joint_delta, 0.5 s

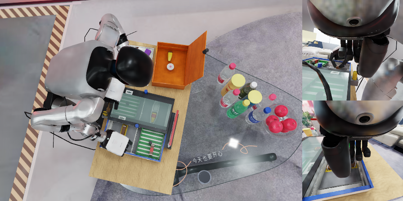R joints 30 -20 -1 -46 -69 20 -1, 69 -194 214, -11 17 -98, 98 -17 -14, 13, tips 6 99 210, -9 157 198, -14 78 131, -32 79 122, -52 87 115. L joints -25 47 -31 -27 78 -47 21, -25 -62 300, -59 -35 -73, 12 86 -50, 29, tips -57 -95 195, -71 -171 185, -50 -79 119, -66 -79 108, -83 -83 96. Camera 234 -315 1457, -4 27 -96, 99 16 0

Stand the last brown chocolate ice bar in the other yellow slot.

R475491496525513500501487t500499500i500500500l500500500 L500500500500500500500501t500500500i500500500m500500500
